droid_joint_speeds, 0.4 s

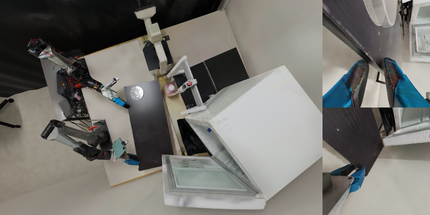R joints -54 46 -28 37 26 10, 238 -517 156, 68 -52 -52, 34 -40 85, 24. L joints -57 86 -41 -30 -25 78, 291 -136 155, 62 -70 -36, 15 -34 93, 24. Camera 495 -271 1111, 2 5 -100, 94 -33 0

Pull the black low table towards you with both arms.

[-0.17, -0.02, 0.01, 0.30, 0.18, -0.40, 1.00, -0.24, -0.10, 0.09, -0.66, -0.15, 0.48, 1.00]
